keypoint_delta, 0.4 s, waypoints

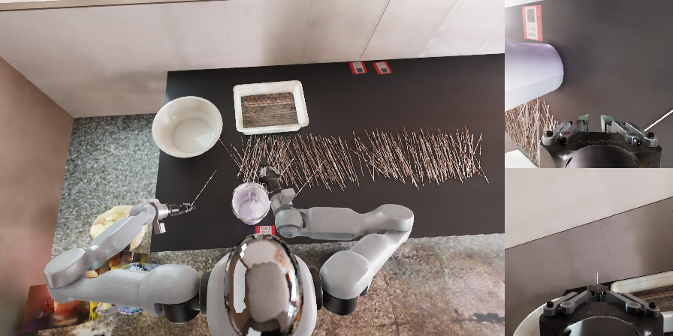R 29 946 424, -30 17 94, 92 30 24, 1. L -289 1271 292, 60 75 28, -77 63 -5, 19. Camera 1389, -1 93 37, 100 1 0

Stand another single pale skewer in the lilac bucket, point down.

R487592458485487494476482496 L489533510442522507461543481
